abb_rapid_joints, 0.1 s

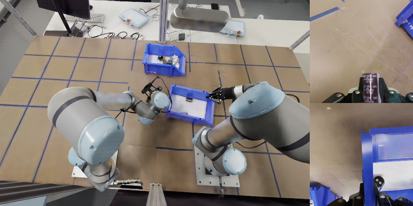R joints 49 -89 133 -108 -51 52, 414 -335 102, 16 71 -69, -98 22 0, 14. L joints -127 -111 -127 -10 121 -84, 431 50 74, 56 21 -80, 70 -64 32, 25. Camera -39 10 948, 41 2 -91, 5 -100 1
T_ROB_R: MoveAbsJ [48.8,-88.7,133.5,-108.4,-50.8,51.9], vmax, fine, tool0;
T_ROB_R: g_MoveTo 14.1;
T_ROB_L: MoveAbsJ [-127.3,-110.7,-127.3,-10.1,120.7,-83.8], vmax, fine, tool0;
T_ROB_L: g_MoveTo 24.6;

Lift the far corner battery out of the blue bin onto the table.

T_ROB_R: MoveAbsJ [48.2,-88.0,133.9,-108.5,-50.3,50.8], vmax, fine, tool0;
T_ROB_R: g_MoveTo 0.0;
T_ROB_L: MoveAbsJ [-127.0,-116.1,-128.5,-3.4,120.7,-83.5], vmax, fine, tool0;
T_ROB_L: g_MoveTo 0.3;
